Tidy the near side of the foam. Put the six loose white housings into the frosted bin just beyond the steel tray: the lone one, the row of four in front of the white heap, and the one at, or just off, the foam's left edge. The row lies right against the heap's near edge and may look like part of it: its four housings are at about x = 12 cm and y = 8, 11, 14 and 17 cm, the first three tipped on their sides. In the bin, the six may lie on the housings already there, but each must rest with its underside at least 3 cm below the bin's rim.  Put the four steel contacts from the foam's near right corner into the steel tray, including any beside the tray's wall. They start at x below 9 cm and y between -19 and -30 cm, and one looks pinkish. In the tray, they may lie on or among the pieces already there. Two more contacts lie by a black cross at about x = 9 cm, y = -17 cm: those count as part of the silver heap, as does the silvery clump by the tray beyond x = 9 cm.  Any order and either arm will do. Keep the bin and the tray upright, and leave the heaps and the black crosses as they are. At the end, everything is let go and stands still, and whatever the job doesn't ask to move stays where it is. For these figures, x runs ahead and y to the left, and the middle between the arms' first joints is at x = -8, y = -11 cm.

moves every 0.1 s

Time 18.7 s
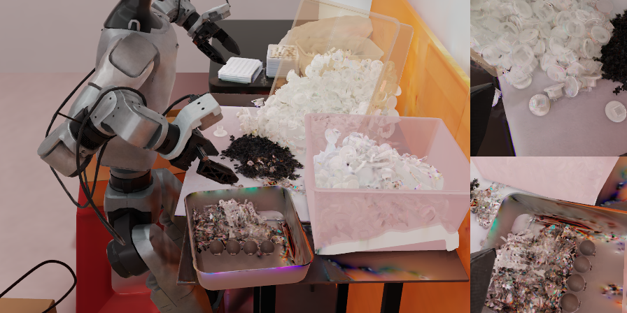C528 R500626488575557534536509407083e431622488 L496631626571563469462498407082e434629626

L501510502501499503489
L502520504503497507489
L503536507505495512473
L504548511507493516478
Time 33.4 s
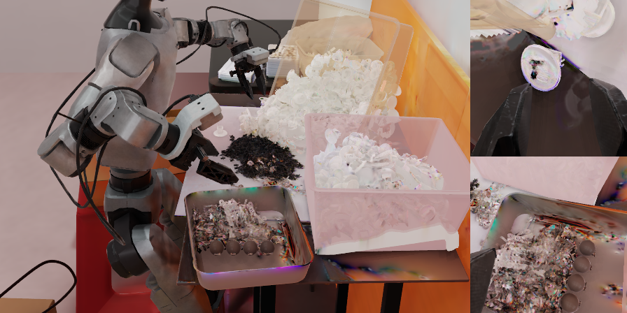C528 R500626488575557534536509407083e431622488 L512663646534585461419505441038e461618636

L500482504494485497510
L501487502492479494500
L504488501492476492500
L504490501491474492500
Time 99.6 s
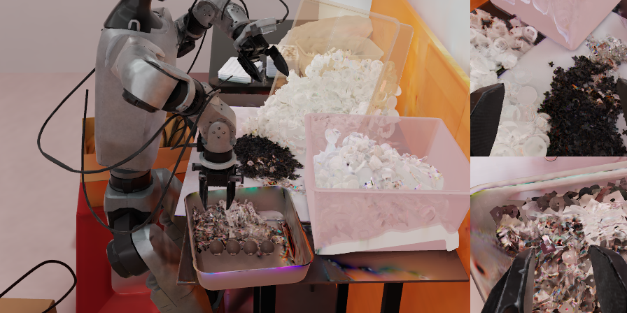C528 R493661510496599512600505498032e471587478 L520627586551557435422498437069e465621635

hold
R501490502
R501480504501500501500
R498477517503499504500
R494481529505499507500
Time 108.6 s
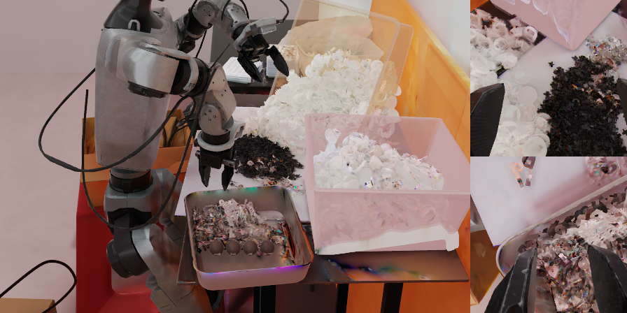C528 R494654516498598520592509463030e471582480 L520627586551557435422498437069e465621635

R492498544509526496500
R488504547502521497500
R487509542497521498500
R490519523495520498500
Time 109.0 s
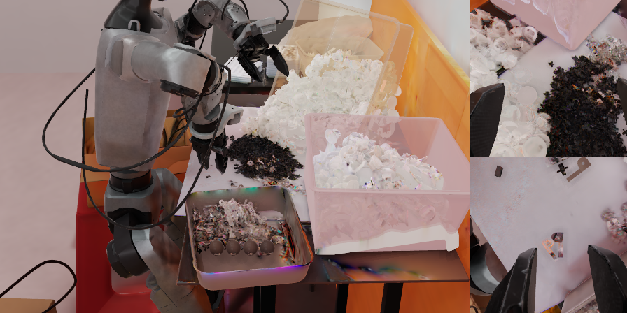C528 R493654534514595526582504442030e484585485 L520627586551557435422498437069e465621635

R491530501493522500500
R491532489495519503500
R499522493497509499500
R504510495499503497500
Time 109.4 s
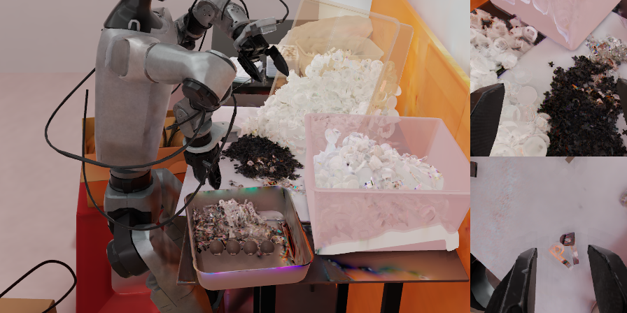C528 R491664532517597518570501428030e492590490 L520627586551557435422498437069e465621635

R500504497
hold
R498500499
R497500499
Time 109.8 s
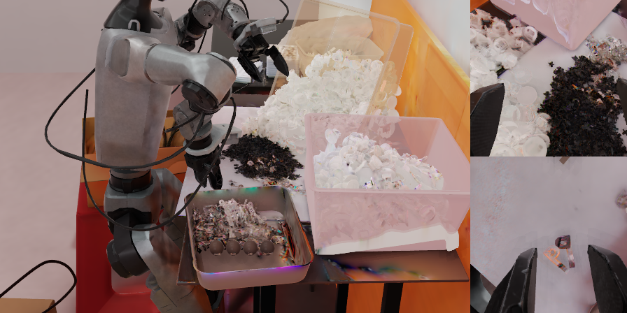C528 R491664532518597518570500428030e492590490 L520627586551557435422498437069e465621635

R497500499
R497500500
R497500500
hold
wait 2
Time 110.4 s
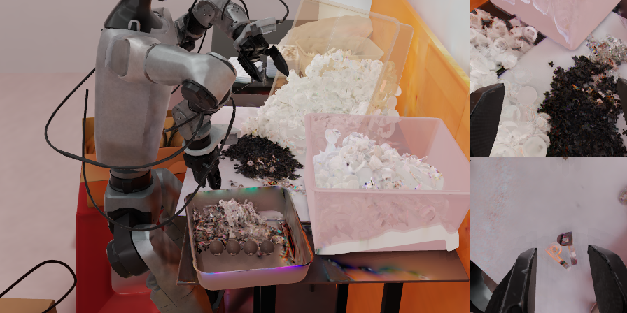C528 R491664532518597518570501428030e492591490 L520627586551557435422498437069e465621635

hold
R501504500
R502508500
R504510499499500500495
R506509499500500499495
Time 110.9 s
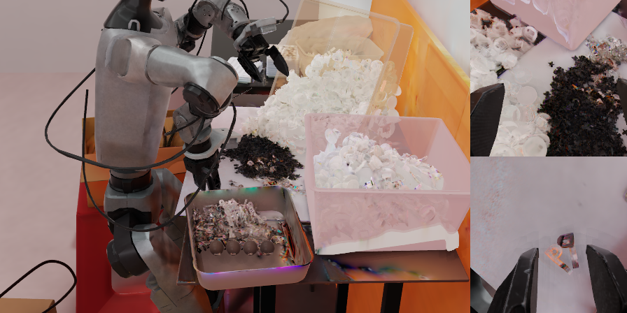C528 R491667531517597517569501428027e492592490 L520627586551557435422498437069e465621635

R504506500
R503503500
R502501501
R502500500
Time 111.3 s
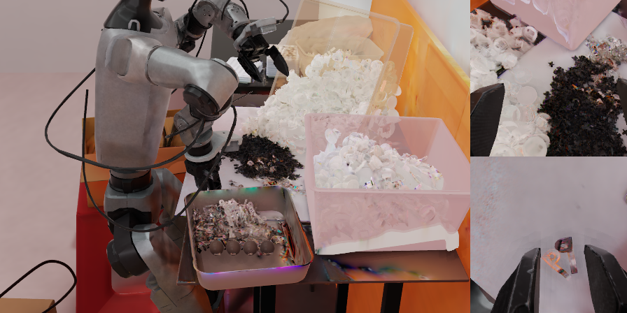C528 R491668531517597518569501428025e493593490 L520627586551557435422498437069e465621635

R502500500
R502500500
R502500500
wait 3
R501500501
R501502501
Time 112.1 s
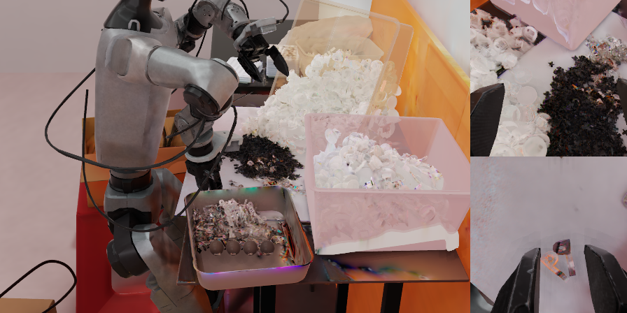C528 R492668531517597518569501428025e493593490 L520627586551557435422498437069e465621635

R501503501
R501504501
R500504501
R500504501
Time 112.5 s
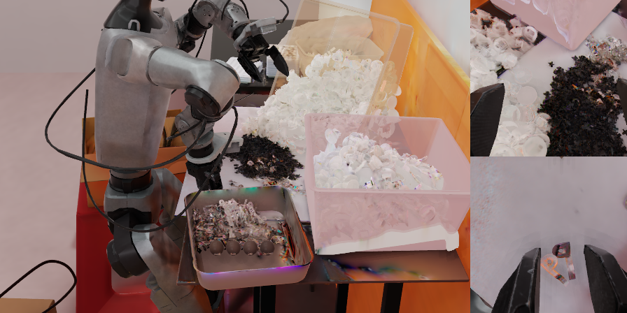C528 R492669531517597517570500428025e493593490 L520627586551557435422498437069e465621635

R500503501500500500475
R500501501500501500475
R501500498499501500487
R501500497499501500491
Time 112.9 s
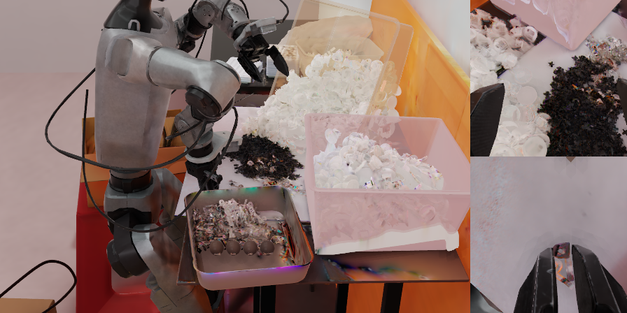C528 R492669532517597519570501429009e493594491 L520627586551557435422498437069e465621635

R501500497499501500491
R500500498499501500491
hold
R500501499
hold
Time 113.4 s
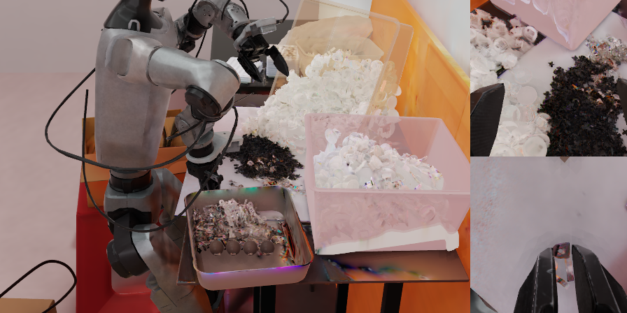C528 R492669532518597518570500429009e493594491 L520627586551557435422498437069e465621635

R499502499
R500500500
hold
hold
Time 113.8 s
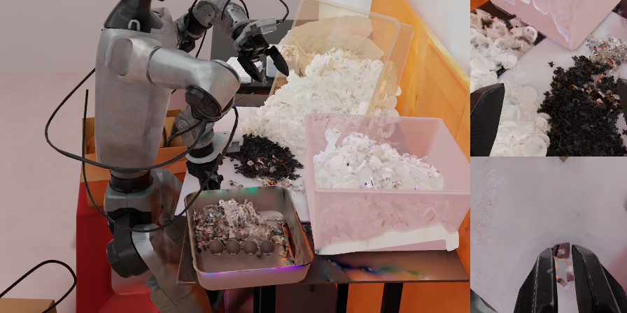C528 R492669532518597518570500428009e493594491 L520627586551557435422498437069e465621635

hold
hold
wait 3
R500488502501499500491
R500475504
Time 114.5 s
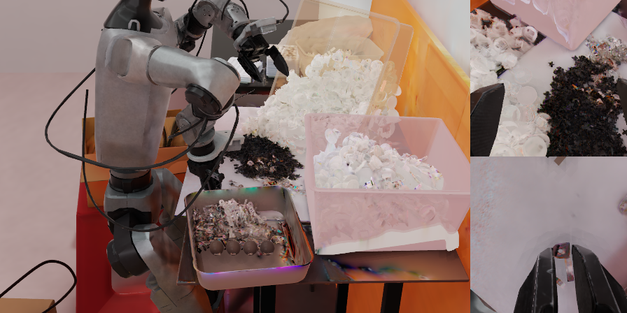C528 R493666532519597517570499428009e492591490 L520627586551557435422498437069e465621635

R497464504503493502491
R494461503505488506491
R497470484506483508491
R497483467506481510491
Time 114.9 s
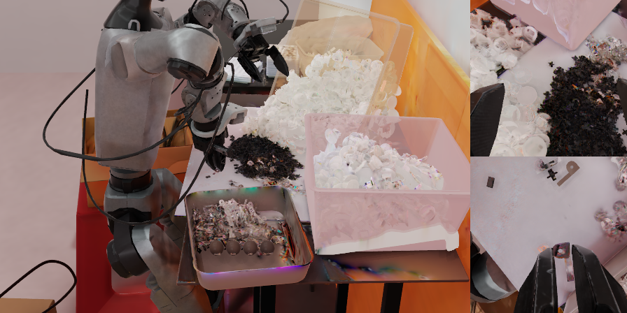C528 R494653531513595527579507439009e484578487 L520627586551557435422498437069e465621635

R503498451501478507491
R510505447497474502491
R513510454492472497491
R515512463490471493491
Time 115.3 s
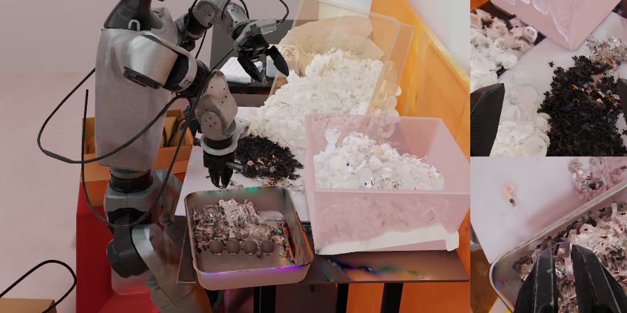C528 R497654516502596528592509462009e471579480 L520627586551557435422498437069e465621635

R512514477492477493491
R510515484494484494491
R506515492497492496491
R505515495498495497491e507509499
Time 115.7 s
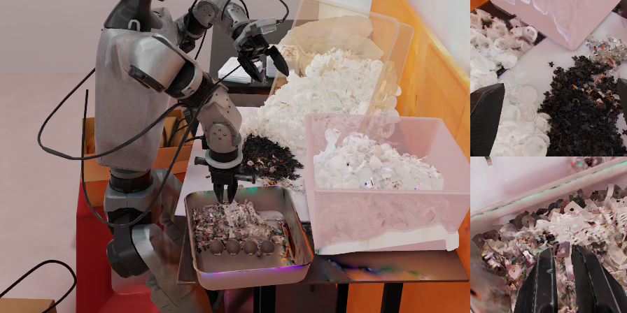C528 R498660512501598522598503479009e473580481 L520627586551557435422498437069e465621635

R504510497499498498514e503508499
R507503499499499497510
R509498500499499496507
R504499499
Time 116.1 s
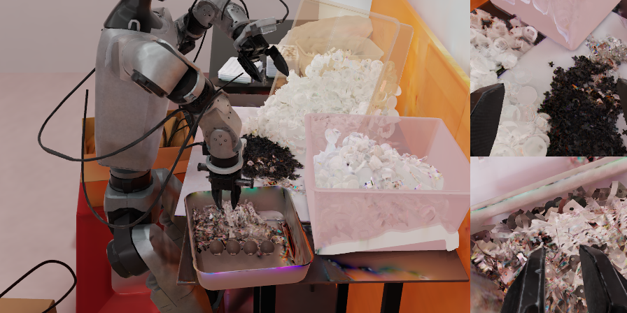C528 R498661511503598521598502480019e474582480 L520627586551557435422498437070e465621635

R502499500
R502499500
hold
hold
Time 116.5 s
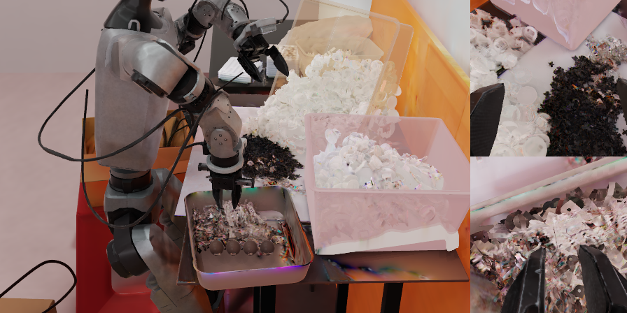C528 R499661512503598521598501480019e474582480 L520627586551557435422498437070e465621635

hold
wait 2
R499489502501499501500
R497478504502498503500
R486476519505492508500
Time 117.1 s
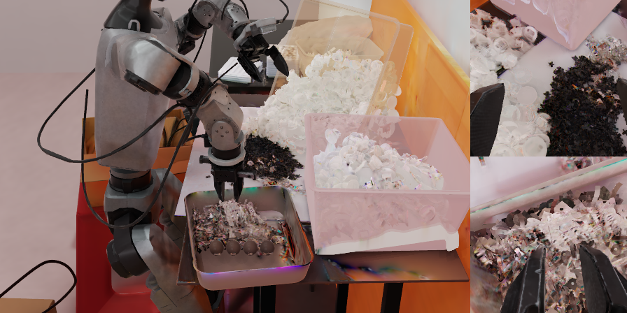C528 R499656513503597523598501482019e473581480 L520627586551557435422498437070e465621635

R476482531507487513500
R472493544503486508500
R472499551499488502500
R477516541495490497500
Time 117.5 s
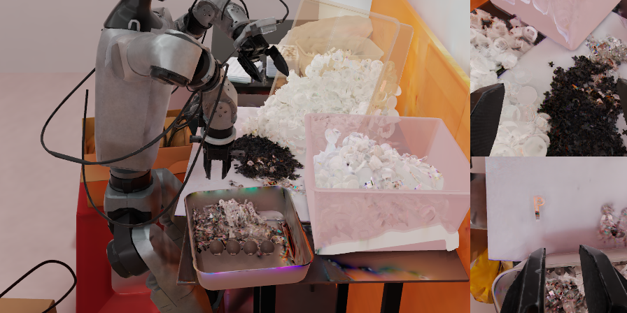C528 R491654528493597524600507501019e481580485 L520627586551557435422498437070e465621635

R482528528494493494500
R492530512495497494500e533530520
R498524504497498495500e518527511
R504513498498500496500
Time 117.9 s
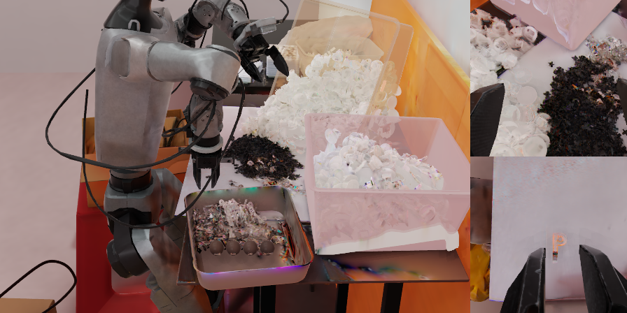C528 R487664533497598519600502506019e494588492 L520627586551557435422498437070e465621635

R503505499
R500501498
R498501499
R497501499
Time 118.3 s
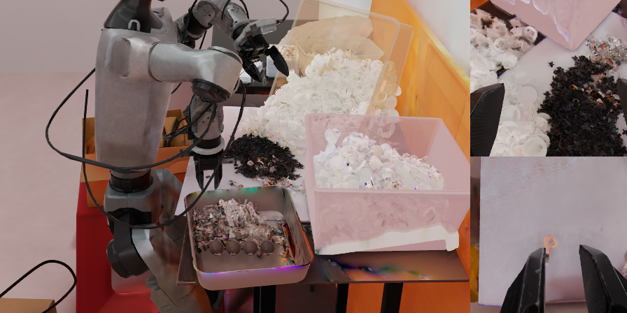C528 R488664533499598519600500507019e494589493 L520627586551557435422498437070e465621635

R497501499
R498501498
R498500499
hold
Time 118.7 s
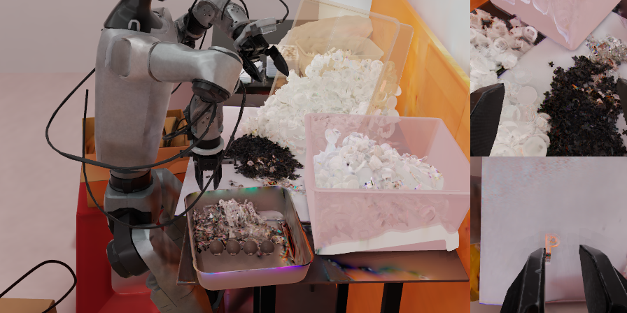C528 R488665533499598518600500507019e495589493 L520627586551557435422498437070e465621635

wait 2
R499502500
R498505500
R498508500
R499509500
R501508500
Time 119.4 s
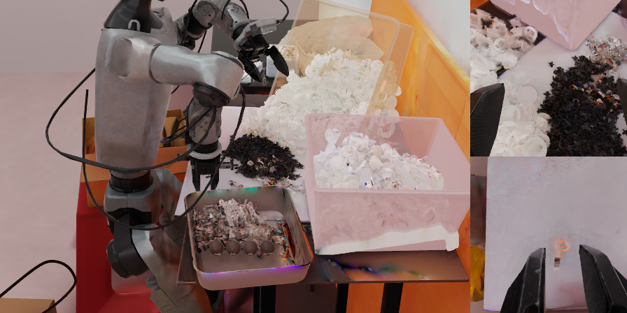C528 R486667533497598518600502507019e495591493 L520627586551557435422498437070e465621635

R501508500
R502509501
R502510501
R502507500
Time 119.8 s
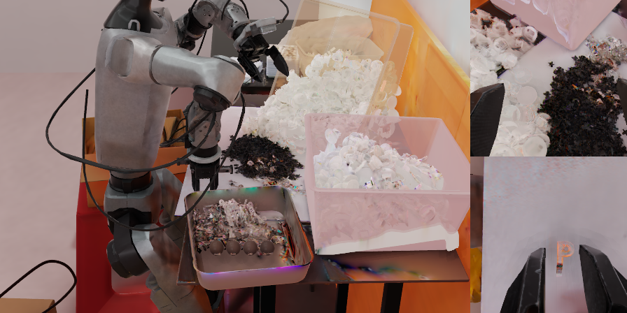C528 R486669533497598518600502507019e495593493 L520627586551557435422498437070e465621635

R502505500
R503501501
R502499501
R501497500
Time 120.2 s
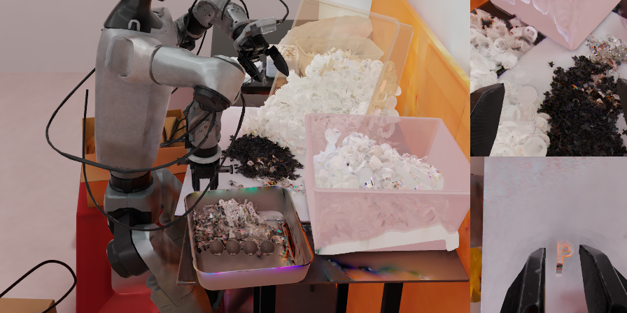C528 R486669533497598518600502508019e495592493 L520627586551557435422498437070e465621635

R502496501
R502497500
R499500500500501501481
R499503500500501501481
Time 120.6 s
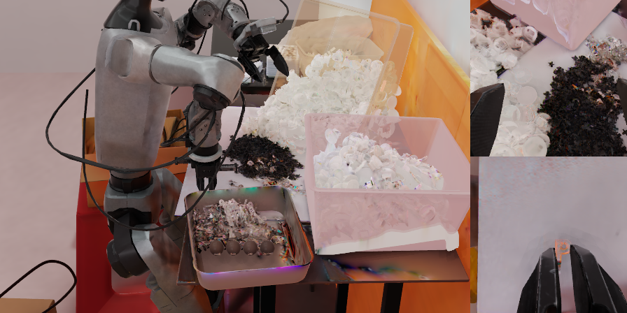C528 R487668533499598518600500507003e495592493 L520627586551557435422498437070e465621635

R500503501500500501493
R500502501
hold
hold
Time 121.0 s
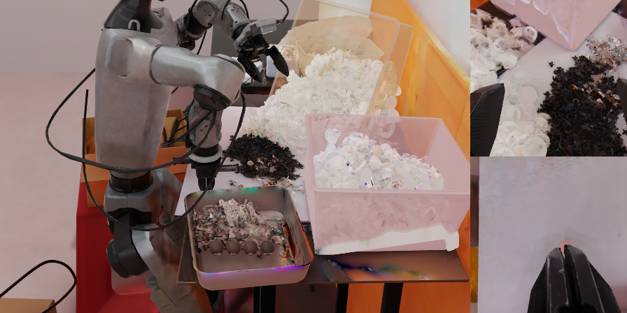C528 R487668533498598518600501507000e495592493 L520627586551557435422498437070e465621635

hold
hold
R500501501
R500500500
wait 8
R500495500500500500514
R500490500500500500513
R500487500500500500516
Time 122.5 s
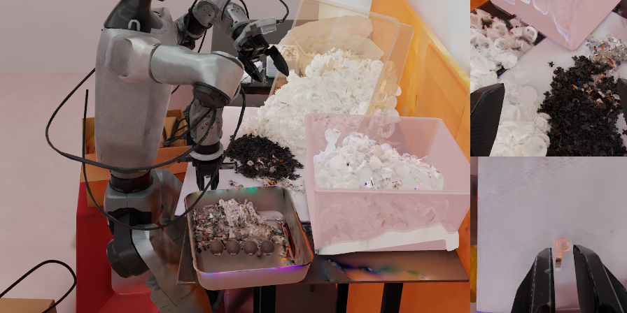C528 R487667533498598518600500507013e495590493 L520627586551557435422498437070e465621635

R498487500500500501508
R498492500
R498496501
R498498501
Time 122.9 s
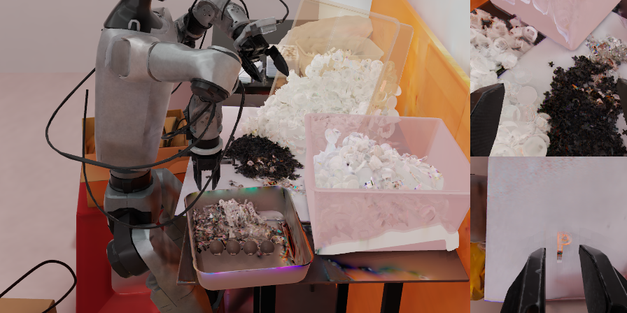C528 R487664533498598518600501507019e494588492 L520627586551557435422498437070e465621635

hold
hold
hold
hold
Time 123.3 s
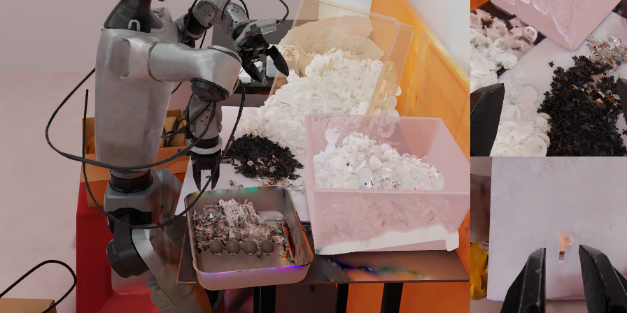C528 R487664533497598518600502507019e494588492 L520627586551557435422498437070e465621635

hold
hold
hold
R501502498499500499500
R501505497498501500500
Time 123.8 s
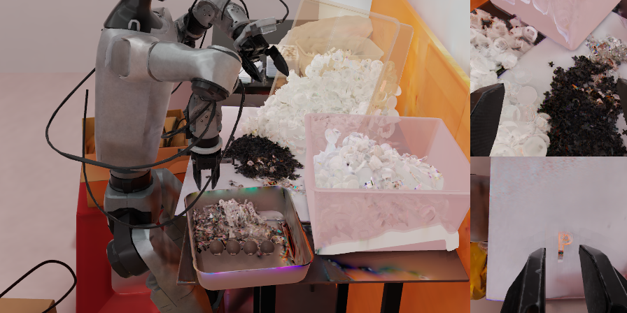C528 R487664533498598518600501507019e494588492 L520627586551557435422498437070e465621635

R501507496497501500500
R501509495496501500500
R501509494496501500500
R501509494496501501500
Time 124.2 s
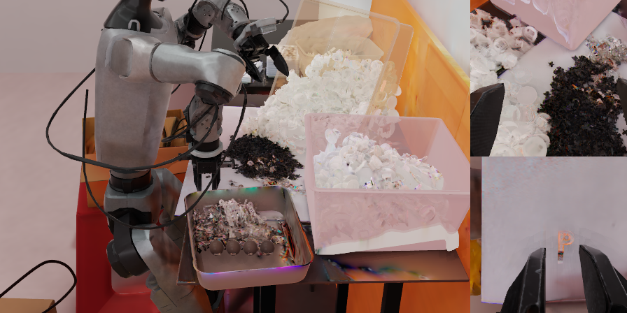C528 R487667532498599514600501507019e496590494 L520627586551557435422498437070e465621635

R501509495497502501500
R500510496
R500510496
R501510497498500499500
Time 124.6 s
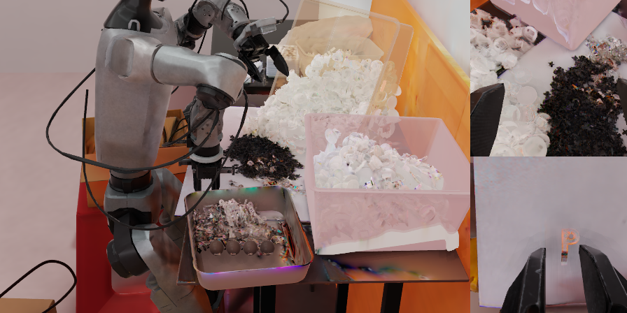C528 R487669530497599512600503505019e496592495 L520627586551557435422498437070e465621635

R502509498
R502507498
R503503498
R502500497
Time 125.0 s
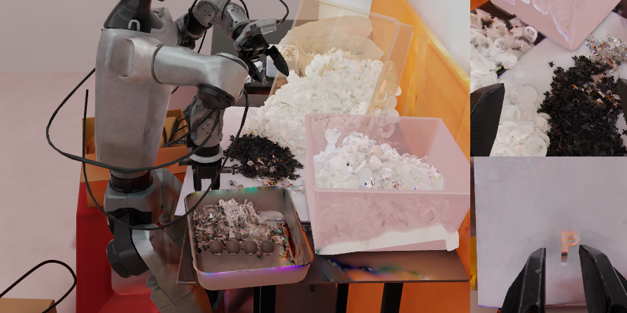C528 R487669531497599511600502506019e497592495 L520627586551557435422498437070e465621635

R501498497
R501498497
R502499497
R499501499500501501481
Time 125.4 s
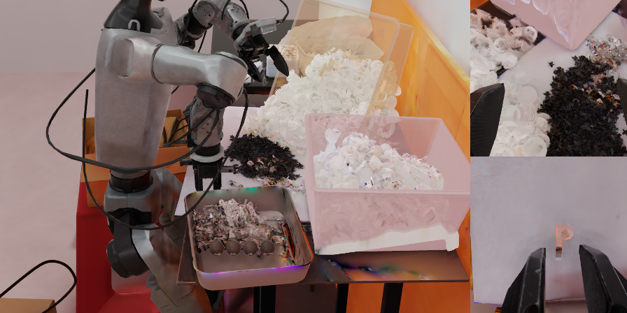C528 R488669530499599511600501506013e496592495 L520627586551557435422498437070e465621635

R499503500500500501481
R500503500500500501493
R500503499
R500502499
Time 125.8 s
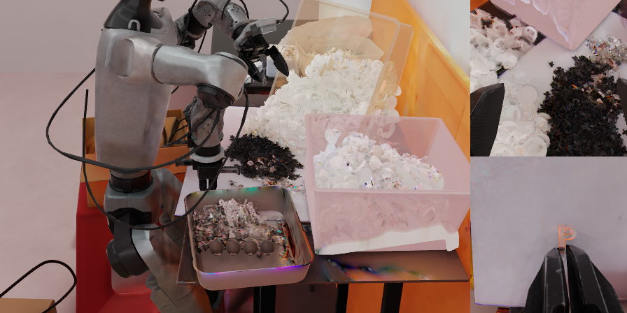C528 R488669530498599511600502505002e496592495 L520627586551557435422498437070e465621635

R500502499
R500502499
R500502499
R500502499
hold
R500500500
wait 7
R500490501
R500479503
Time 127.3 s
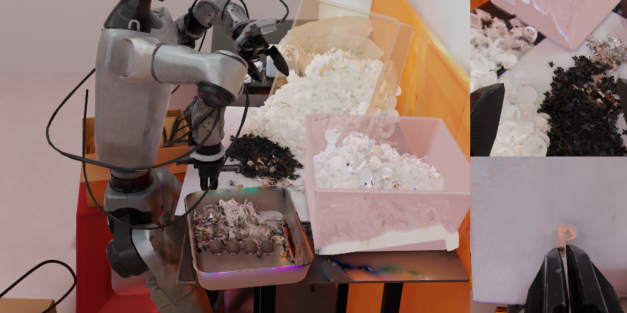C528 R489667530499599511600501505002e496590495 L520627586551557435422498437070e465621635

R498467503499501502498
R496462503498502505498
R501468490496503507498
R506477477495503509498
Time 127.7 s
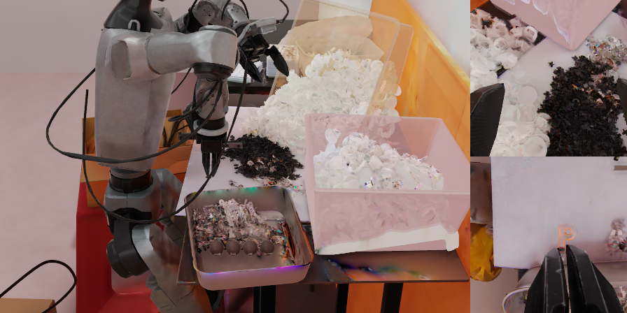C528 R489655529494599509600506502002e492580493 L520627586551557435422498437070e465621635

R517490464494502506498
R528499457492501502498
R529506460491499497498
R528510466490497494498e495508493
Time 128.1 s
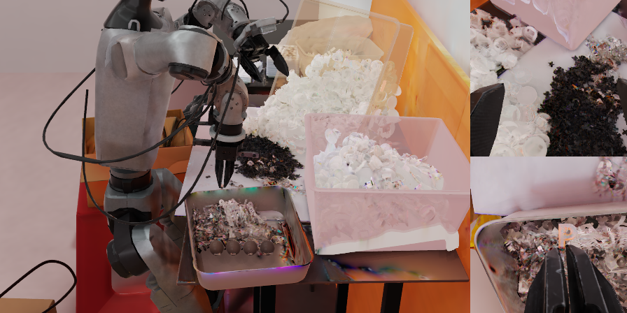C528 R496655517490600500600510500002e485579488 L520627586551557435422498437070e465621635

R520513478492497494498
R516514485495498494498
R513512493497499494498
R509513495498500496498
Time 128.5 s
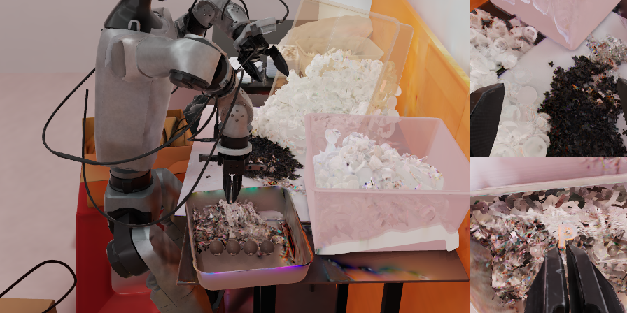C528 R499660512494600495600506501002e486582487 L520627586551557435422498437070e465621635

R506508497499500498528
R506503498500500498528
R505500499500499498519
R504500498
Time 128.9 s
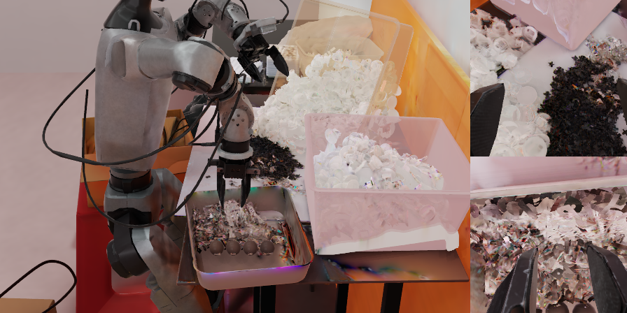C528 R500661512495600494600505502028e487583487 L520627586551557435422498437070e465621635

R504500498
R504500499
R503500499
hold
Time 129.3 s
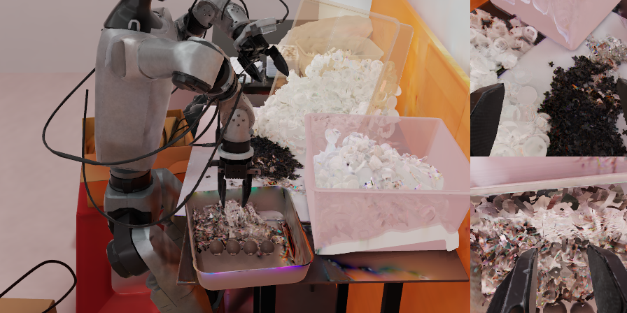C528 R501661512496600494600504502029e487583487 L520627586551557435422498437070e465621635

hold
hold
hold
R500490501
R499480502501501501500
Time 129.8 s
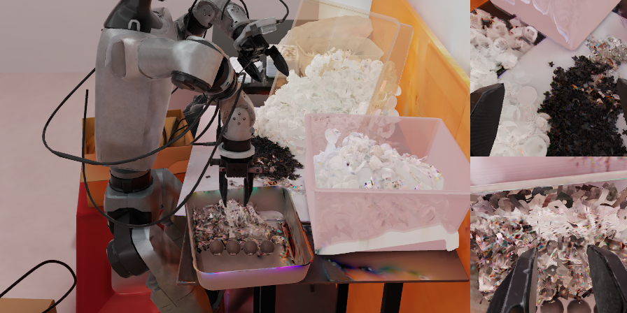C528 R502660512497600494600503502029e486582487 L520627586551557435422498437070e465621635

R492471511507502505518
R484470519512503510518
R480474526515504513526
R480479529516503514518
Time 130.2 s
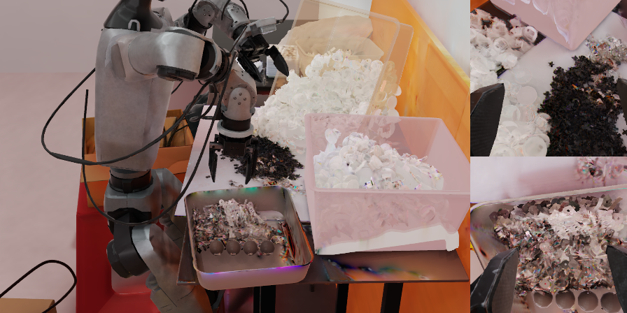C528 R498650517488599507599512498057e481578485 L520627586551557435422498437070e465621635

R484485524513503511516
R489489518511502508508
R494493511506501505505
R497496506503501502500
